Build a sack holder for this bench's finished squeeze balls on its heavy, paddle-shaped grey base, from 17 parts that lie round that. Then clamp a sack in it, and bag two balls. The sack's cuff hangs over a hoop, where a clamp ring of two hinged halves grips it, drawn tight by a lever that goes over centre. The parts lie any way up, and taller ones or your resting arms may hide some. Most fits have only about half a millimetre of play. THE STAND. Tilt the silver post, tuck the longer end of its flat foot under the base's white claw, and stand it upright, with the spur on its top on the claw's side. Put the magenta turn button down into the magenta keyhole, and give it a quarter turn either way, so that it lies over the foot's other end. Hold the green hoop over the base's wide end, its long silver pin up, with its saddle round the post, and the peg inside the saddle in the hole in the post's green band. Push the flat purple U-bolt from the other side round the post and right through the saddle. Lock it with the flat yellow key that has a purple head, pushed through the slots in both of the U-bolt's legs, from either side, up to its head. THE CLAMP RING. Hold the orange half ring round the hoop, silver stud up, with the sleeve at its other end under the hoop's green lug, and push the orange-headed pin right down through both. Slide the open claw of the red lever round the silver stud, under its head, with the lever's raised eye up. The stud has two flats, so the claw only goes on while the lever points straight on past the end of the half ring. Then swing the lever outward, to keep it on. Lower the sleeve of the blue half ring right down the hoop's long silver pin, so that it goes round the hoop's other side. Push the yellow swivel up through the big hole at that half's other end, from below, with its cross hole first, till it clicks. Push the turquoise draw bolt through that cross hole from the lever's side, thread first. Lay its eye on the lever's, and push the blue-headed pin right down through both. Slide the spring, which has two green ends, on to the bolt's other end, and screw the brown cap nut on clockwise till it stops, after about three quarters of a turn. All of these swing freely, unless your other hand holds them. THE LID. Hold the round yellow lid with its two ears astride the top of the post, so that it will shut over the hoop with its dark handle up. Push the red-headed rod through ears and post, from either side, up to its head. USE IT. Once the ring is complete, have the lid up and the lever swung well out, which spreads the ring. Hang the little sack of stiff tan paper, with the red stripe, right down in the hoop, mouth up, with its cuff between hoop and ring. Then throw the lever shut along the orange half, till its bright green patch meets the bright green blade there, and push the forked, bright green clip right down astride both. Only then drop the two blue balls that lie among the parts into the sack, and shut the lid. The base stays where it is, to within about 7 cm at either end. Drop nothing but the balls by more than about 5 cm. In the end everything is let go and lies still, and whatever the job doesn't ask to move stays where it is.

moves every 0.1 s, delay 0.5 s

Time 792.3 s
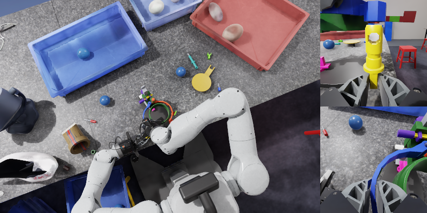C576 R477779294459579546574500567008e564690299 L482803279588514545546502411011e423740191

L505500501
L505501501
L505501502
L505501502
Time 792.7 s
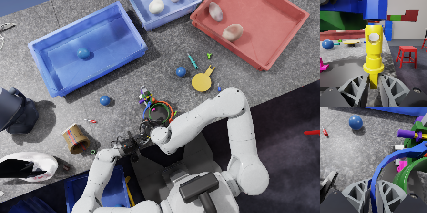C576 R477779294459579546574500567008e564690299 L484803281588514545546502411011e424741191

L504501501
L504501501
L505500501
L505500501
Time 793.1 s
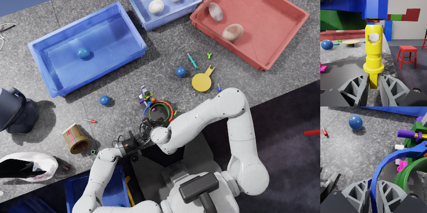C576 R477779294459579546574500567008e564690299 L486803281588514545546502411011e424741192

L504501501
L503501501
hold
hold
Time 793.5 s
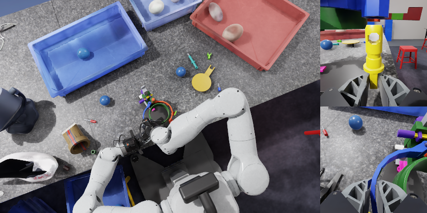C576 R477779294459579546574500567008e564690299 L487804282588514545546502411011e424742193

hold
L501497499
L502493499
L501494500
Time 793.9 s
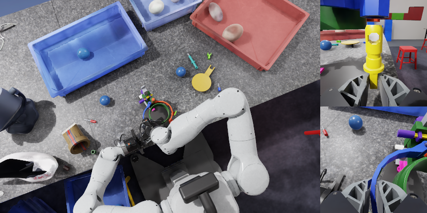C576 R477779294459579546574500567008e564690299 L488804282588514545545502411011e424742193

L500498500
L499499500
L499498500
L499497500
L500497501
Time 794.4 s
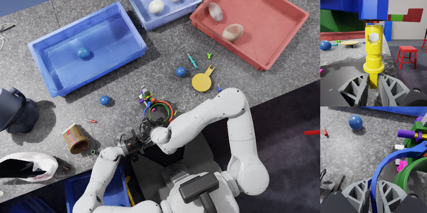C576 R477779294459579546574500567008e564690299 L489802282588514545545502411011e424741192

L500497501
L500496500
L499496500
L499496501
L499496501
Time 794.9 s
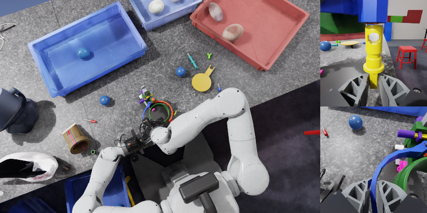C576 R477779294459579546574500567008e564690299 L489802282588515545545502411011e424741192

L500495501
L500495500
L500494500
L500495500
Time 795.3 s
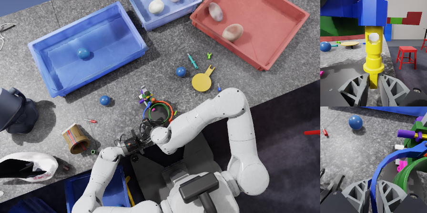C576 R477779294459579546574500567008e564690299 L489801282588515545545502411011e423741192

L500497500
hold
hold
hold
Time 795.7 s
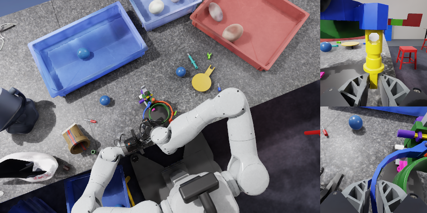C576 R477779294459579546574500567008e564690299 L489800282588515545545502411011e423740191

hold
hold
L500496500
L500492500
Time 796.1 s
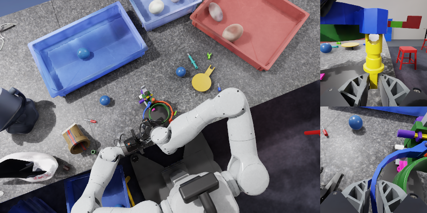C576 R477779294459579546574500567008e564690299 L489799282588515545545502411011e423739191

L500490500
L500490500
L500490500500500501490
L501488501
L501489501
L501490501
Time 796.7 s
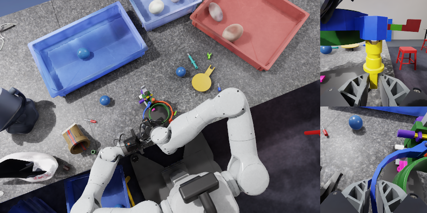C576 R477779294459579546574500567008e564690299 L489797282588515545545502411011e422738190

L501489501
L501488501501500500490
L501491501
L501494501
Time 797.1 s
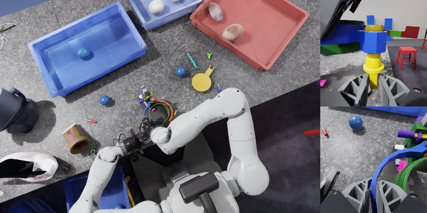C576 R477779294459579546574500567008e564690299 L488793282588516545545502411011e422736189

L500495500
L500495500
L501497501
hold
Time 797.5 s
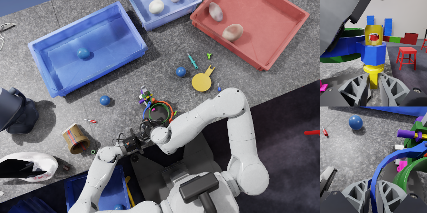C576 R477779294459579546574500567008e564690299 L489789282588516545545503411011e421734187

hold
hold
hold
R500500500500500500514
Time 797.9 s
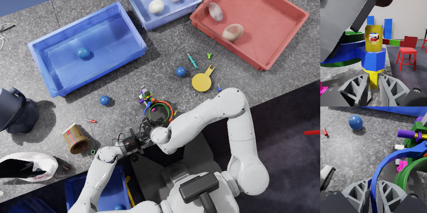C576 R477779294459579546574500567008e564690299 L489788282588516545545502411011e421734187

R500500500500500500511
R500499499500500500507
hold
hold
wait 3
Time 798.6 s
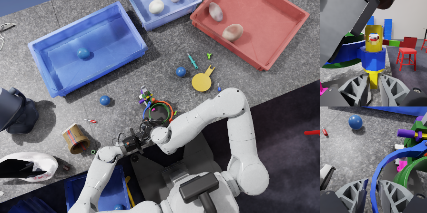C576 R477779294459579546575500567018e564689299 L489787282588515545545503411011e421734187

R502495497
R505491495
R506487495
R505488495
R504488495
R505488495
R505488495
R504489495
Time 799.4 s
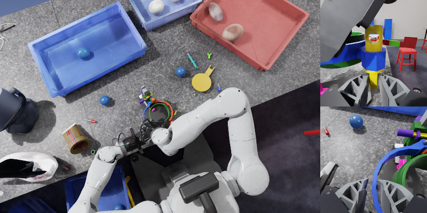C576 R479777292459579545574500567018e565688299 L489787282588515545545503411011e421734187

R503492497
R501496500 L504500500500501500490
L507500501500502500490
L509501501500503500490
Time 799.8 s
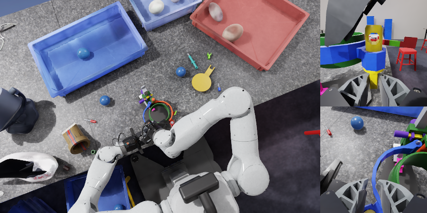C576 R481773290459579545574500567018e567686299 L489787282588515545545503411011e421734187

L507501501
L506501501500502500490
L506501501500503500490
L506501501
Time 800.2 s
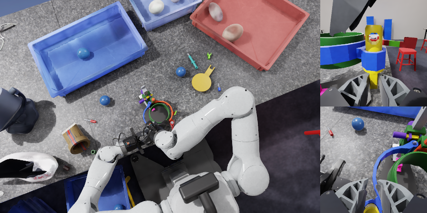C576 R482771288459579545574500567018e568685298 L490787282589515544544503410011e421734188

L505500501500502500490
L505500501
L504500501
L503501500500501501490
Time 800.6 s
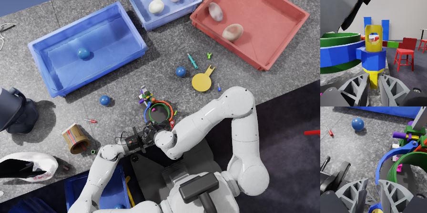C576 R482770288459579546574500567018e568685298 L493788283590514541541503409011e421735190

L503501501500502501490
L504500501
L504500501500502500490
L504500501
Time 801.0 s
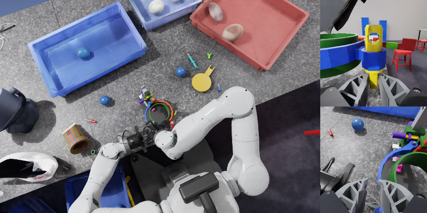C576 R482770289459579546574500567018e568684298 L495788283591514540540503408011e422736191

L504500501500502500490
L504501501
L504501501499502500490
L504500501
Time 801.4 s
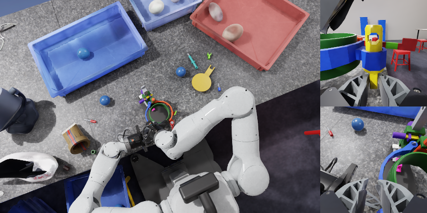C576 R482770289459579546574500567018e568684298 L497788284592514538538503407011e422737193

L502500501
hold
hold
hold
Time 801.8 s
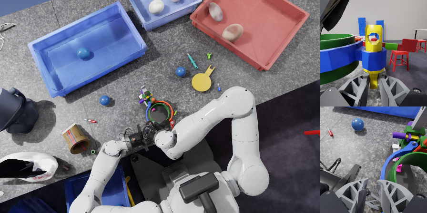C576 R482770289459579546574500567018e568684298 L498788284592514535535503407011e422738194

hold
R509496511
R518492522
R523490528
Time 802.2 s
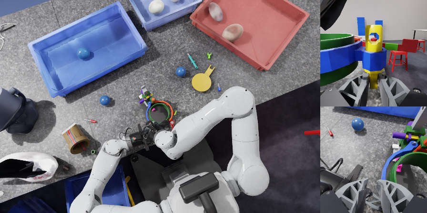C576 R482770289459579546574500567018e569684298 L499788285593514535535502406011e422738195

R523491527
R524491528
R524491527
R523492527
R523493528500502500500
R524493528
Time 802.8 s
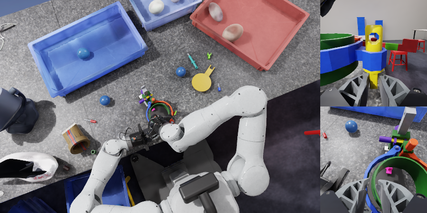C576 R488767297459579545574500567018e580683299 L499788285593514535535502406011e422738195

R523494528
R524495529501503501500
R524496529500503500500
R524497528500503500500
